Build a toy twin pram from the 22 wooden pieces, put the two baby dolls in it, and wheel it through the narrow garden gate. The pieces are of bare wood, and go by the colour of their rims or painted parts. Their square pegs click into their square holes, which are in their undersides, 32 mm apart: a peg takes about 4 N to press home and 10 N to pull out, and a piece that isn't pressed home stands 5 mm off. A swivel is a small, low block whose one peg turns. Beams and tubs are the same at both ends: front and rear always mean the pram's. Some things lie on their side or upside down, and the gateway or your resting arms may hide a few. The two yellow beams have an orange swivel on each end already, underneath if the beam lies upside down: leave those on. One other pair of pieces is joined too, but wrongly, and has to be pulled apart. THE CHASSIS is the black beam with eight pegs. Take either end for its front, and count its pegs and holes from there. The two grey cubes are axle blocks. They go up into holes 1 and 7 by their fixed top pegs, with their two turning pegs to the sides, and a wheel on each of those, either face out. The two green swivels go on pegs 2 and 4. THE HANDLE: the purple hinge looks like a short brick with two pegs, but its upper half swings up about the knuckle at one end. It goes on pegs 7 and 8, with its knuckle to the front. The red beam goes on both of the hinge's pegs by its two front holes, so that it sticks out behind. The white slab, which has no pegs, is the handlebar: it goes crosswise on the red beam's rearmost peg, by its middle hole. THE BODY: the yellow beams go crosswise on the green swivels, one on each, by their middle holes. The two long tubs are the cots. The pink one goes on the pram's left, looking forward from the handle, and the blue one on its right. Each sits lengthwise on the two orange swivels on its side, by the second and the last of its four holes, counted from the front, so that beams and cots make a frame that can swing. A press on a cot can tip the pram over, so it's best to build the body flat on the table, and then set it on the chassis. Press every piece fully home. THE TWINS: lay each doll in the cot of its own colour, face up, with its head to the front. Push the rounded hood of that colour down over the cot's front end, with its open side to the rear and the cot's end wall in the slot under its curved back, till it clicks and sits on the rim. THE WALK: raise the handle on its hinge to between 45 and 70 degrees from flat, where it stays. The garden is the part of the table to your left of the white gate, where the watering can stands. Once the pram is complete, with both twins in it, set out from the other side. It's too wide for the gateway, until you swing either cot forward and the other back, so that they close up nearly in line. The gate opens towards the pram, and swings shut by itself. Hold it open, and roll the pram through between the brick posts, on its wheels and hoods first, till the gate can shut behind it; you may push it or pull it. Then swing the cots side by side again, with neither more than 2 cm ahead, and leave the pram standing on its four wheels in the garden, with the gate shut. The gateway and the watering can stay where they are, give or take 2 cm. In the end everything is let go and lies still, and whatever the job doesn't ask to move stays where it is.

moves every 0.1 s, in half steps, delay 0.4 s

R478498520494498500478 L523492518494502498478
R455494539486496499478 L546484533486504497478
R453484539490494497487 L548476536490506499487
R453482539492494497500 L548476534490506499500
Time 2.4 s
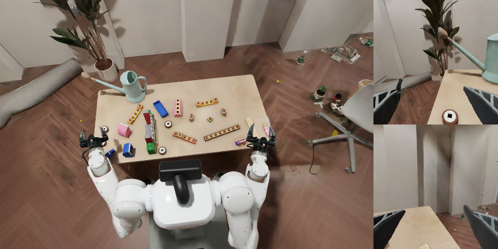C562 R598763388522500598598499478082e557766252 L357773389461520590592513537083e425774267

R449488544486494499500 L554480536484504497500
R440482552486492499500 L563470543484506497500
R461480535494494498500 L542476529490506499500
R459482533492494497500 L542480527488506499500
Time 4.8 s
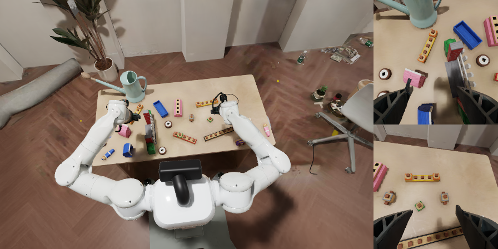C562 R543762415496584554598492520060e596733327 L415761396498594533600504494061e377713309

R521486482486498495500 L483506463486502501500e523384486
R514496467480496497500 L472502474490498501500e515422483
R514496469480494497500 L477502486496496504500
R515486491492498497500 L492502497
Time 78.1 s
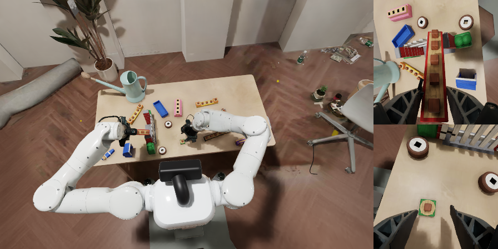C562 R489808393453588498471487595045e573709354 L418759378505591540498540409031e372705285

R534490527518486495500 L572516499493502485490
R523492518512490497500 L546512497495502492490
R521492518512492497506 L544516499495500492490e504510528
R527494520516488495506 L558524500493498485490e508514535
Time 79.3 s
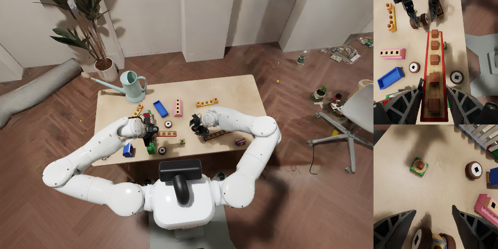C562 R505803405458590515444462574051e580703349 L454767377533590528507527404031e375704305

R536498527517486491500 L562544497491500483490
R523498518512490495500 L540528499495500490490
R525500520512492495500 L538530499493500491490
R530500524515488493500 L550536502493500487490
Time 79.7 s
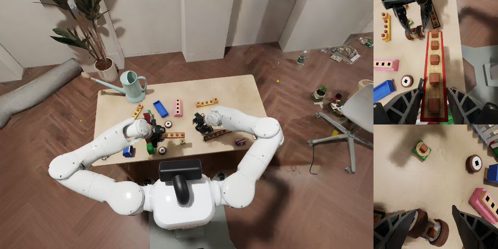C562 R511803410461590521437457565051e583703348 L465773377541588524510522403031e378707311

R536498527517486491500 L560546496491502483490
R527498520510492495500 L538532497495500490490
R525500518510492495500 L536532499495500490490
R530500524515488491500 L550538500493500487490
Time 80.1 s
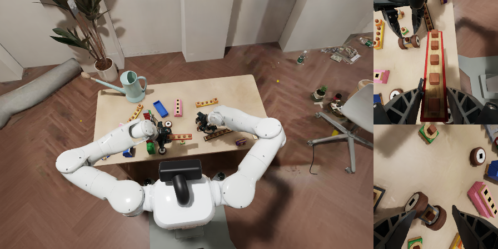C562 R516803414463589527429454554051e584702347 L475780377549585520511517402031e381711317

R538500529517486489500 L558548496489500485490
R527498520510492495500e511508493 L538534497493500489490e517538515
R527500518510492495500e511508493 L534534500493500489490e517540511
R530502522513488491500 L548538501493500485490
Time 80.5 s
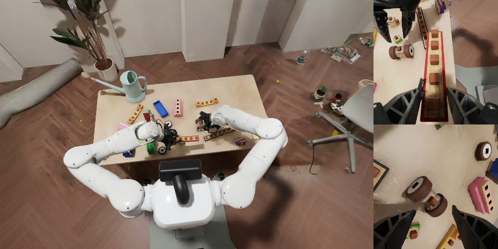C562 R521803418465588532423453543051e585702346 L484787377556581516512511401031e384716322

R538502527515486489500 L558548498491500485490
R525500520511492493500 L536534497493500491490
R527500518511492493500 L536534499494500494490
R530500522515488489500 L546542499496500494490
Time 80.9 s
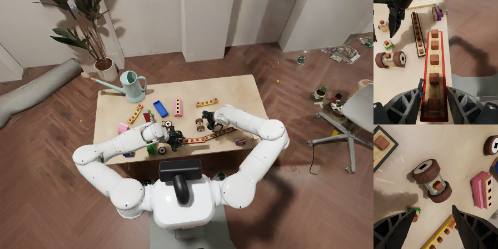C562 R527803422467587537417454532051e586702345 L494794377564576512512505401031e389723326

R540500527515488487500 L559552494496500494490
R527500520509492493500 L536536497
R527500520511492493500 L532540496
R532500524515488489500 L538550501
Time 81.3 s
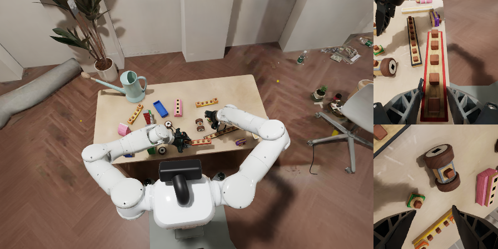C562 R532802426469585543412457520051e587702344 L503801377569572509512500401031e394729330

R540502527515488487500 L549560494
R548500536519484483500e506512496 L528564496e538544501
R553500540524482480500e506514496 L510568497e527542492
R559504540524482478500 L498544500
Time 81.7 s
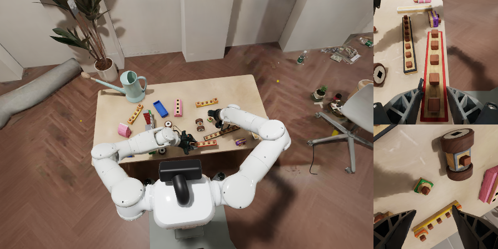C562 R537802431471583548408462509051e587702344 L511809377570571509513499401031e401736333

R557506538522482478500 L500514500
R536506523511490487500
R529510518509492487500
R528512522513488485500
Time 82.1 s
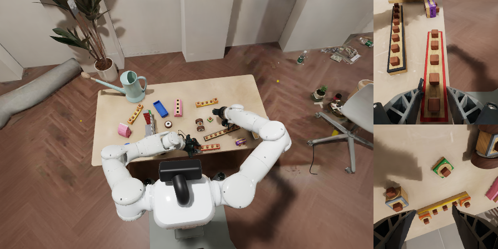C562 R547802438475578558404475491051e588703344 L515820376570571508513499401031e407742333

R530514522513488485500
R521510514507494490500
R510514507505496492500
R502518504505496492500
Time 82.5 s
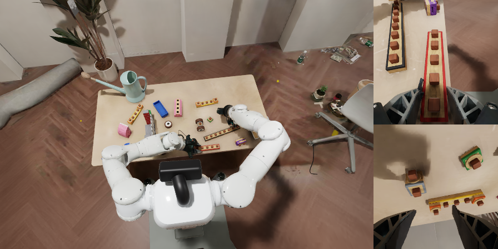C562 R553803443477575562403485483051e587704344 L515820377570571508513499401031e407743333

R502524500504496494500
R502520500504496494500
R504518498502496494500
R502516500502496494500
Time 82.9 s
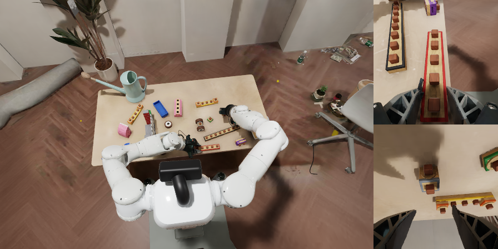C562 R557805446480572566403494477051e585707346 L515820377570571508513499401031e407743333

R504516502504496494500
R502512500
R502508500
hold
